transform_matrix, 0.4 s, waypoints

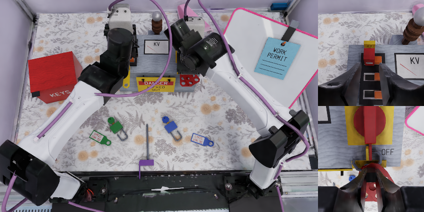R 375 -76 207, 51 -4 -86, -4 -100 2, 14. L 455 117 261, 93 -3 -36, -4 -100 0, 25. Camera 22 27 893, 31 -1 -95, -3 -100 0
right matrix: 0.857 -0.041 0.513 0.375 -0.022 -0.999 -0.042 -0.076 0.515 0.025 -0.857 0.207; gripper: 0.014
left matrix: 0.361 -0.036 0.932 0.455 -0.013 -0.999 -0.033 0.117 0.932 0.000 -0.362 0.261; gripper: 0.025

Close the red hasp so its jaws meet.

right matrix: 0.854 -0.050 0.517 0.375 -0.026 -0.998 -0.053 -0.077 0.519 0.032 -0.854 0.208; gripper: 0.030
left matrix: 0.369 -0.030 0.929 0.455 -0.013 -1.000 -0.027 0.117 0.929 -0.002 -0.370 0.261
